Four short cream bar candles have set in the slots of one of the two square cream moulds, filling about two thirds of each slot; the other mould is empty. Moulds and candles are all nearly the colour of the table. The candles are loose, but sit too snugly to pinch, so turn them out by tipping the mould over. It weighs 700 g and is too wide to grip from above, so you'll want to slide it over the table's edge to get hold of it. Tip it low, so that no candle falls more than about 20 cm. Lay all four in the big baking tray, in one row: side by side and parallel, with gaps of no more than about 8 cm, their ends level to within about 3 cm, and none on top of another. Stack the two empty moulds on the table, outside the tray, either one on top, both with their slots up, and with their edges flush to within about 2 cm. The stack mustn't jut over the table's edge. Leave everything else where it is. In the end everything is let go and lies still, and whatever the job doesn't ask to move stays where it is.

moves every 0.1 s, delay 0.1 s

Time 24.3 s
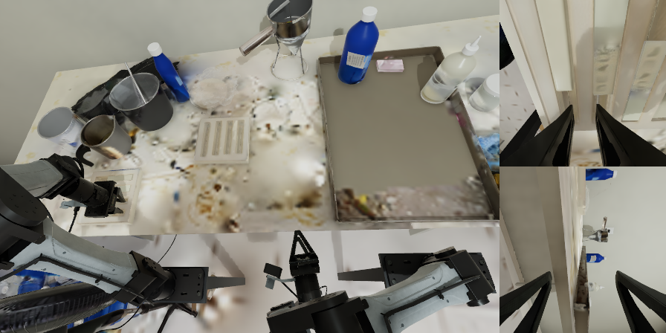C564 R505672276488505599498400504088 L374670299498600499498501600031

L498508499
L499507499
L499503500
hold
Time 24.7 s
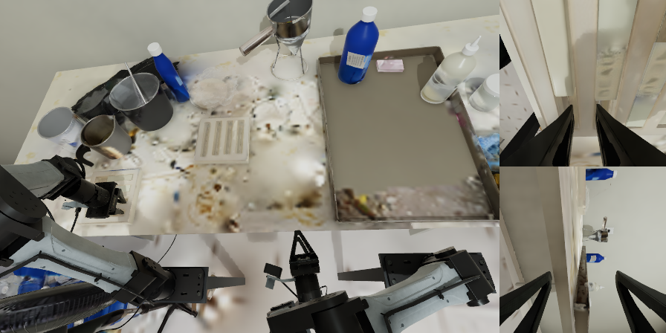C564 R505672276488505599498400504088 L374672299499600498497502600031

hold
hold
L500500500500500500468
L500500500500500500468
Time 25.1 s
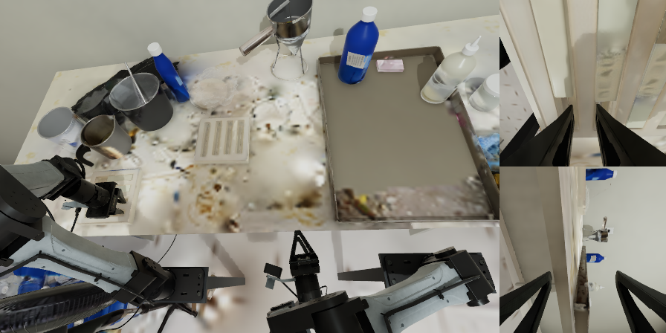C564 R505672276488505599498400504088 L374672299499600499497501600017

L500500499499500500484
L500500499499500500484
L500500499499500500484
L500492499
L500483499
L501474499
L502465499
L508464497500506501490
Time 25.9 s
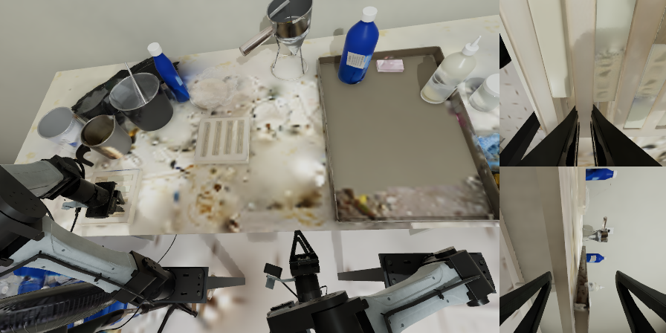C564 R505672276488505599498400504088 L374670298501600497497503600017

L513466496502511502490
L519470496504518504490
L523475497506523505490
L524477500508527505490
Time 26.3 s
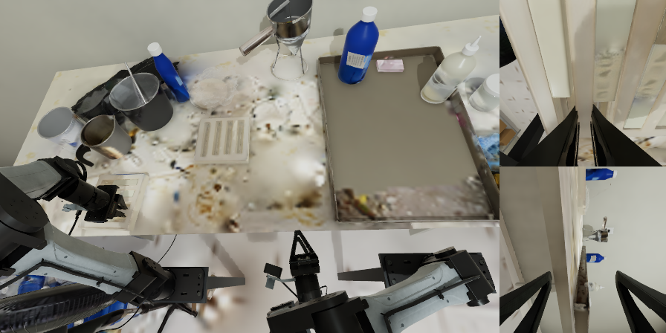C564 R505672276488505599498400504088 L383666292505599491510508599017

L523478502509528506490
L520480505510529506490
L519482507510529506490
L518484509510529505490
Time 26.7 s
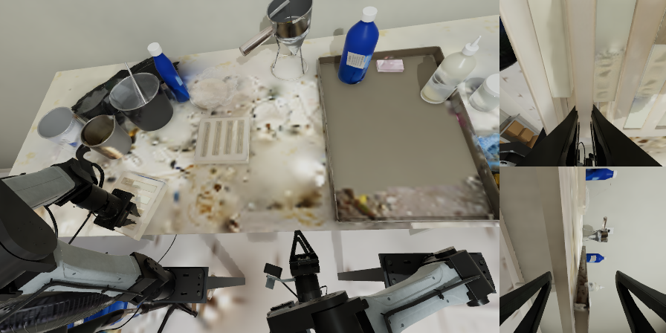C564 R505672276488505599498400504088 L393664286504599491537507593017

L518485509510528505490
L519486510510528504490
L519487510510528503490
L519488512510528503490
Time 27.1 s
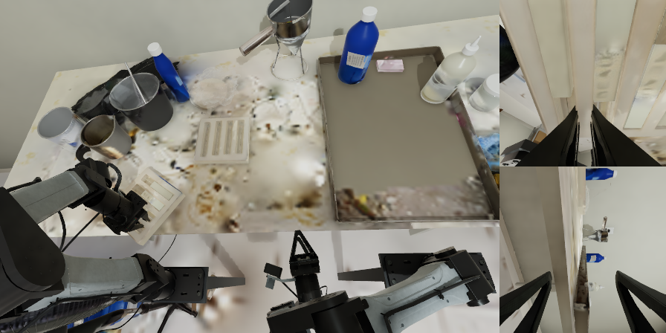C564 R505672276488505599498400504088 L400664282502600491562506578017

L520489512510528502490
L520489514511528502490
L521489515511528501490
L522489517510528500490
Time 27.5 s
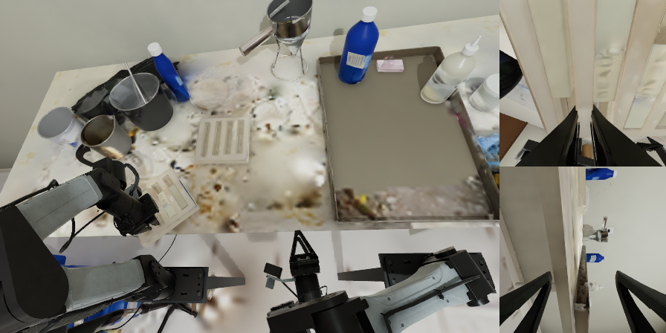C564 R505672276488505599498400504088 L406664280499600491582506557017

L524489518510527500490
L525490518510527499490
L526490518510527498490
L526490520510526498490
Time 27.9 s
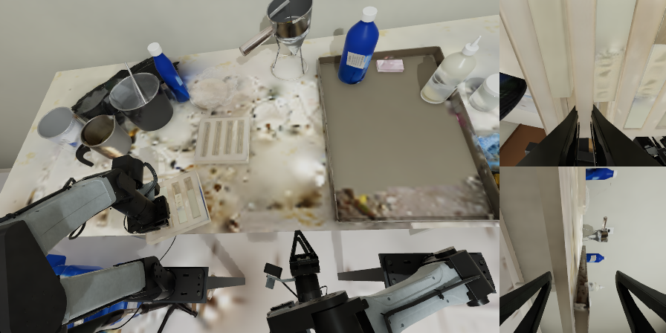C564 R505672276488505599498400504088 L413663280497600491595506531017

L528490521510526497490
L529490522510526497490
L531490523510526496490
L532490524509526496490
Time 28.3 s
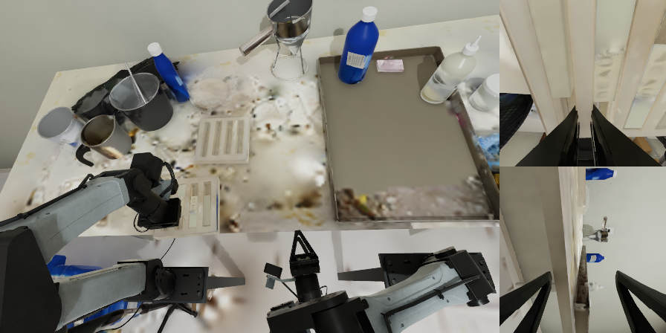C564 R505672276488505599498400504088 L418663280495600492600505504017

L533489526509526495490
L535489529509526495490
L537487533510526494490
L540486536510527493490
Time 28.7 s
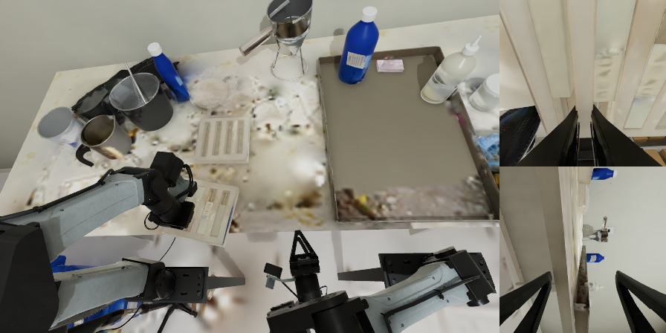C564 R505672276488505599498400504088 L424664282493599491597505476017

L541486535510527492490
L542487534509527492490
L543487532508527492490
L545487530508527491490
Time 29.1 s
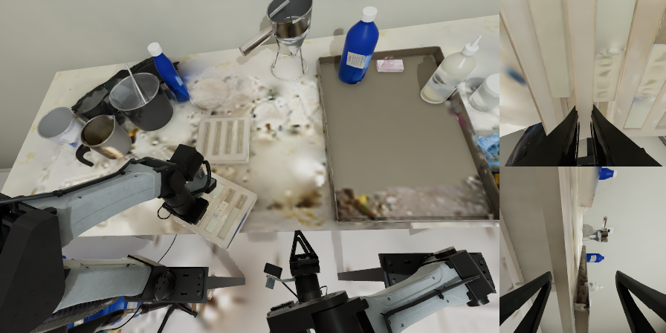C564 R505672276488505599498400504088 L432664288492600494587504450017

L547487529507527491490
L549486527507527490490
L551486526506528490490
L552487524506528490490
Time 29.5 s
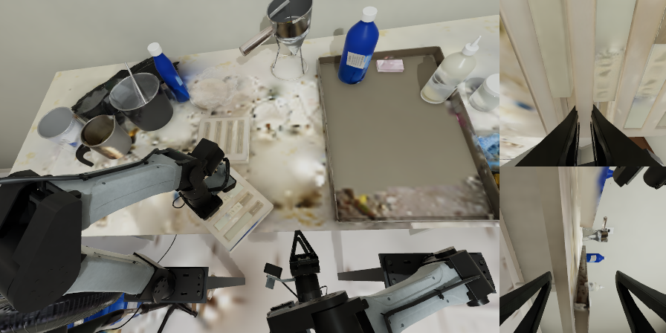C564 R505672276488505599498400504088 L440664293492600496570503428017

L553487523505528490490
L554487521505528490490
L555487519504528490490
L555486518504528490490
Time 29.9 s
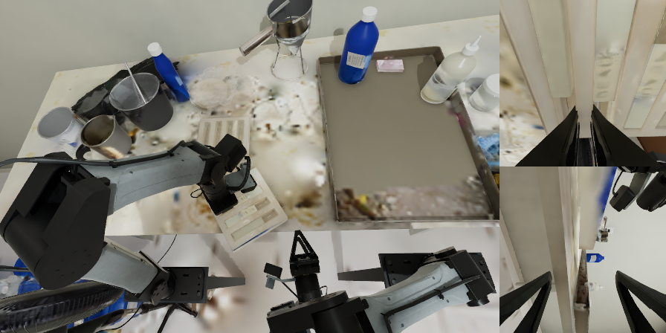C564 R505672276488505599498400504088 L451665298492600498547502412017

L556486516503528490490
L554486514502527490490
L552486512501526490490
L545485507501522491490
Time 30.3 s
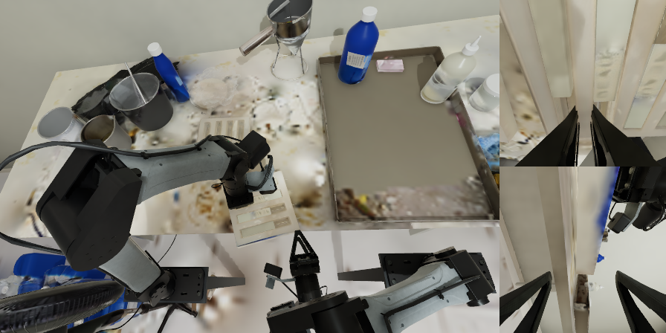C564 R505672276488505599498400504088 L463666304493600500521502402017

L538485502500518491490
L531486493500513492490
L526488488500509492490
L524488488499506492490
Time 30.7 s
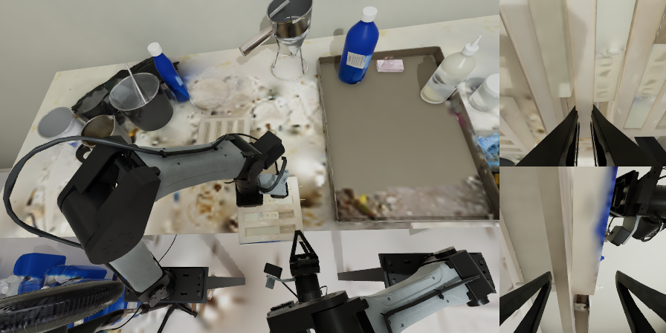C564 R505672276488505599498400504088 L468666303493600502507502400017

L521491489499504491490
L517494491499502491490
L516495491499501491490
L517493493499501491490
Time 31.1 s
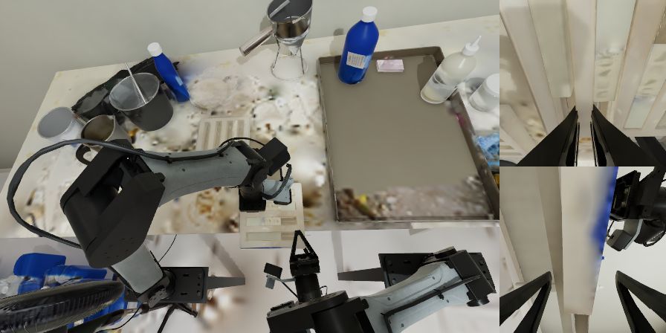C564 R505672276488505599498400504088 L469668301493600501504501400017

L519493496500501491490
L520494498500500490490
L519496499500500491490
L518496498499500491490
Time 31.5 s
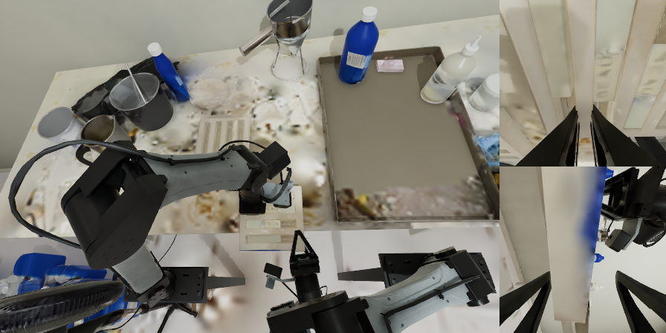C564 R505672276488505599498400504088 L470669300493600502503502400017

L517495498499500492490
L516495497499500492490
L516495497498500492490
L516495497498500492490
L516495497498500492490
L515495497498500493490
L513494497498500493490
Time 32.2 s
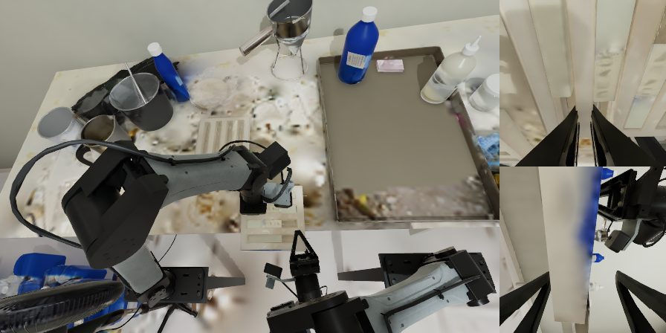C564 R505672276488505599498400504088 L471669301496600502502503400017

L510494497498499495490
L506494498499499496490
L504494500
L503494502
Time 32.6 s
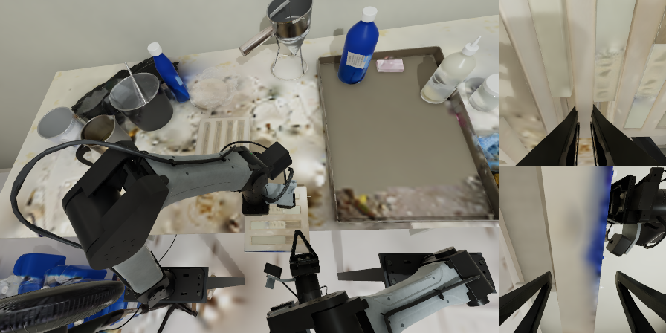C564 R505672276488505599498400504088 L473670299499600500502500400017

L503494502
L502495503
L502495503
L502495502
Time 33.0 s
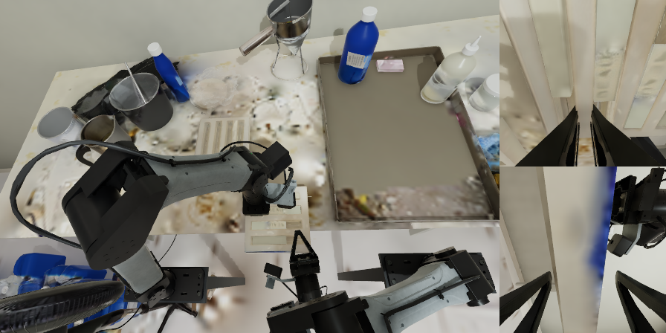C564 R505672276488505599498400504088 L473669299500600500503500400017

L502496502
L501498501
hold
hold
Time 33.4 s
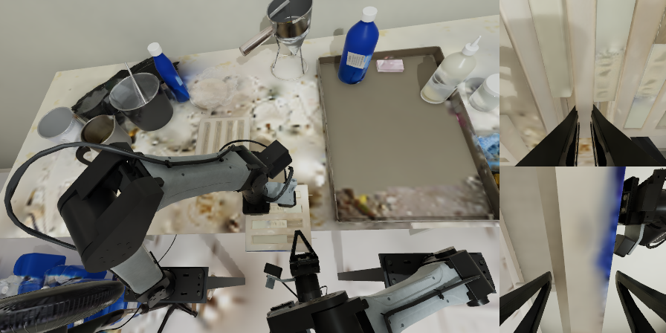C564 R505672276488505599498400504088 L474668300501600501503501400017

hold
R500500500500500500460
R500500500500500500460
R500500500500500500460
R500500500500500500460
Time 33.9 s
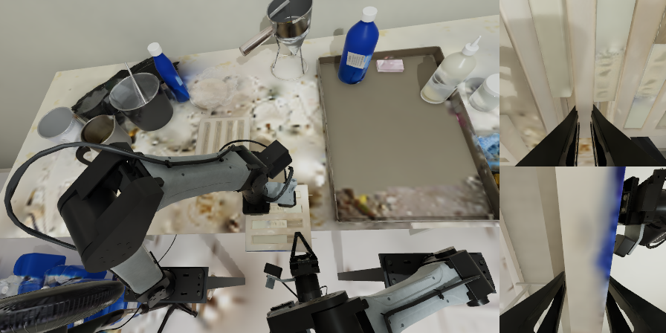C564 R505672276488505599498400504040 L474668300501600501503501400017

R500500500500500500460
R500501500500500500475
R500501500500500500475
R500501500500500500475
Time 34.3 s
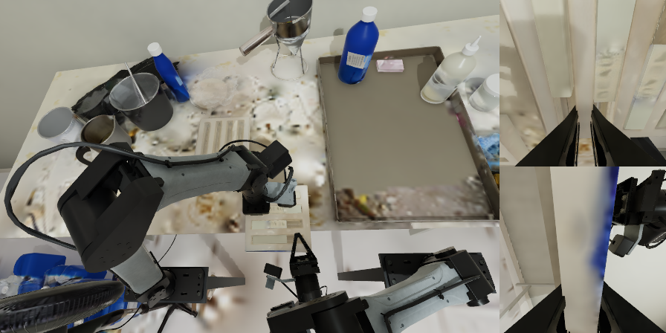C564 R505672276488504599498400504025 L473668300501600501503501400017

L500500501500501500516
L500500501500501500516
L500500501500501500513
R498495500 L492507499501500505500
R498495500 L486515497500500508500
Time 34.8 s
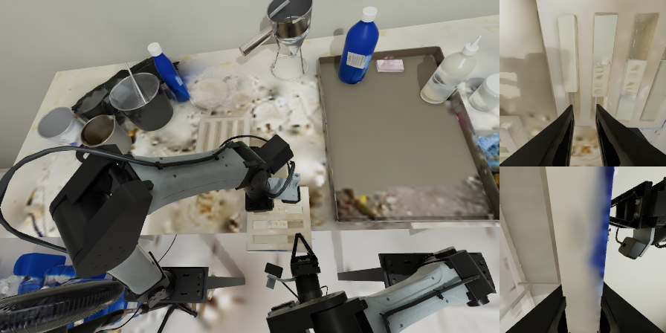C564 R505673276488505599499400505024 L477665301508600502503501400031

R498495499 L485515497500500508500
R498495499 L485505497499500508500
R498495500 L488492497499500506500
R498495500 L492474498500500504500
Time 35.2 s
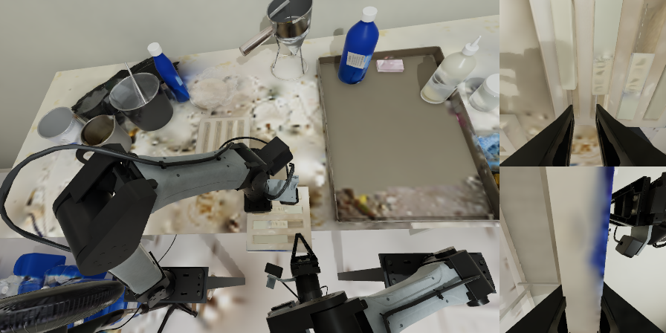C564 R505673276488505599499400505024 L475666300503600501503501400031

R498495500 L495459501
R498495499 L498449504
R498489500 L490448506
R498483501 L478453505
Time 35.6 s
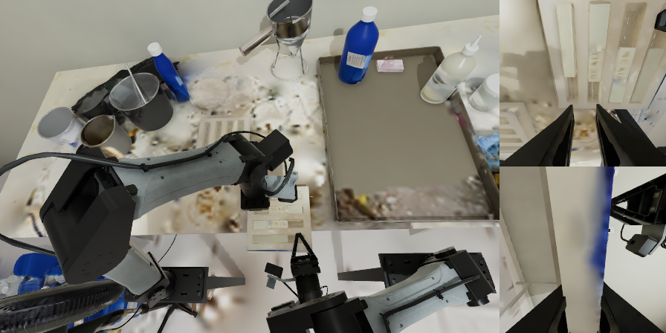C564 R506673276489505599497400504024 L475655300503600502503502400031

R498477501 L470458505
R496464502499500502490 L462465508
R494454503498500503490 L459470510
R495448506 L456474510
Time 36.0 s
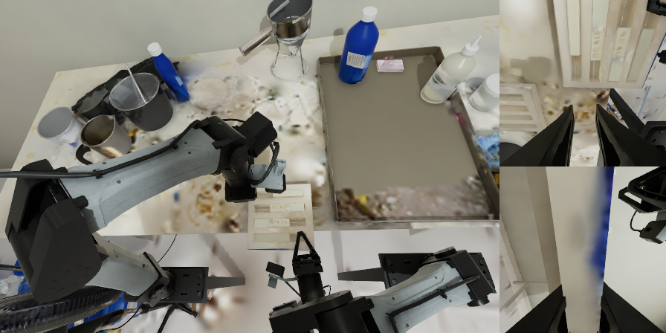C564 R506666277489505599498400505024 L465645303502600501505501400031

R496461505 L468483505500503501500
R502467513499502496490 L468486503499504502500
R507469519499503493490 L464488503499504502500
R511463526498505493490 L457486505499503501500
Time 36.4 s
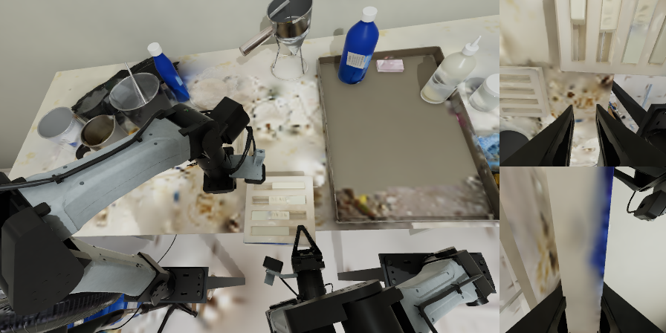C564 R508655280493507600495400506024 L455640306502600501504501400031

R504471520498504498490 L465487504
R504475520498504498490 L468487502500504501500
R506478522498504497490 L468489502499504501500
R510473526497504496490 L463487504499504501500
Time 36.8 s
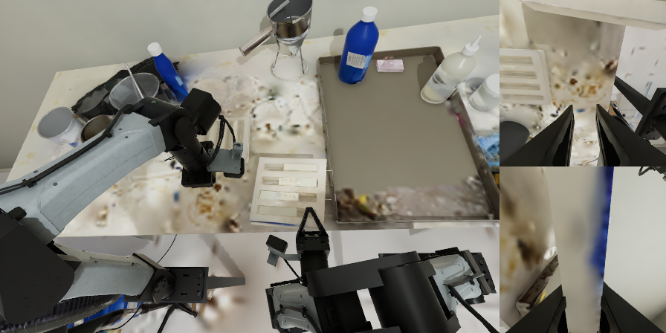C564 R513646287503509600489401510024 L444637308502600501505501400031

R505476522498503499490 L469488504
R507477521499504497490 L478488502500504500500
R508478521500503495490 L483487502501504500500
R513475524500504493490 L482486504502503500500
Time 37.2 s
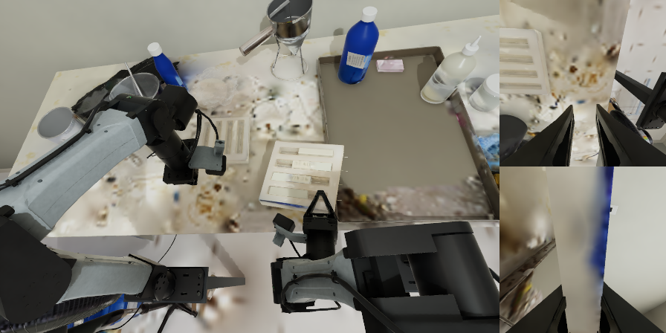C564 R520640294515514598483403516024 L435636309501600499504499400031

R507476520501501496490 L486486505503502499500
R509476520501502495490 L492488503502502499500
R512476519500502492490 L497490501502502500500
R513476519501502491490 L498491501
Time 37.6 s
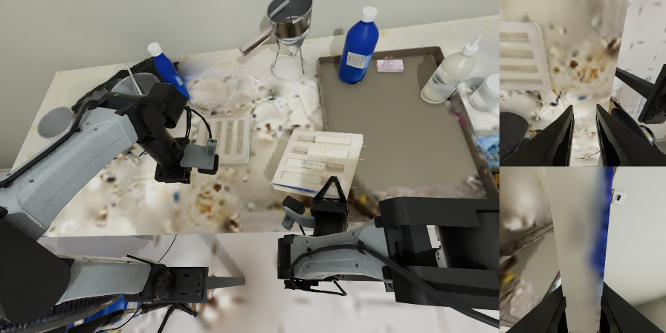C564 R527635300527517595477405523024 L432635310501600499503499400031

R519473522500504489490 L498491501
R523472523500504487490 L498491501
R518474520500502488490 L499492501
R520474520499503487490 L499495501
